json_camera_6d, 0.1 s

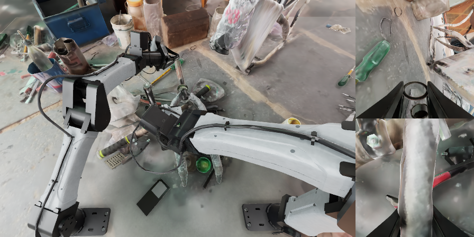R -10 65 528, -7 10 99, 98 -18 9, 28. L -15 -284 680, 80 -25 55, 46 -34 -82, 31. Camera 551, 1 -48 -88
{"right": {"position": [-0.010, 0.065, 0.528], "rotation": [-0.187, -0.979, 0.081, 0.980, -0.180, 0.088], "gripper": 0.028}, "left": {"position": [-0.015, -0.284, 0.680], "rotation": [-0.390, -0.907, 0.156, 0.458, -0.339, -0.822], "gripper": 0.031}}

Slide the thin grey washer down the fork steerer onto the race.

{"right": {"position": [-0.010, 0.065, 0.528], "rotation": [-0.188, -0.979, 0.083, 0.980, -0.181, 0.087], "gripper": 0.019}, "left": {"position": [-0.016, -0.277, 0.673], "rotation": [-0.392, -0.902, 0.180, 0.453, -0.360, -0.816], "gripper": 0.021}}
